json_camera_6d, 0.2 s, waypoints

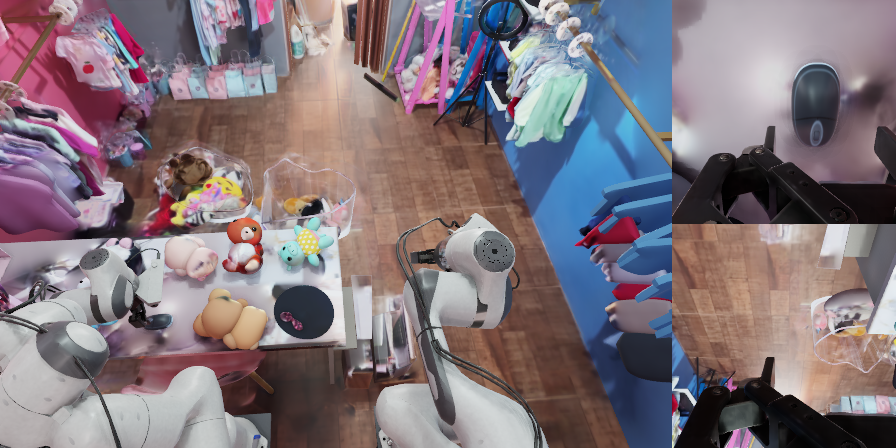R 252 82 989, -3 11 99, -100 6 -4, 88. L -595 278 1245, 0 57 82, 17 81 -56, 77. Camera 1270, 0 -57 -82
{"right": {"position": [0.252, 0.082, 0.989], "rotation": [0.068, 0.992, -0.104, -0.997, 0.064, -0.036], "gripper": 0.088}, "left": {"position": [-0.595, 0.278, 1.245], "rotation": [0.986, -0.135, 0.097, 0.166, 0.813, -0.558], "gripper": 0.077}}

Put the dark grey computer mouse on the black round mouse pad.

{"right": {"position": [0.252, 0.082, 0.989], "rotation": [0.068, 0.992, -0.104, -0.997, 0.064, -0.036], "gripper": 0.088}, "left": {"position": [-0.595, 0.284, 1.252], "rotation": [0.986, -0.140, 0.094, 0.169, 0.811, -0.560], "gripper": 0.076}}
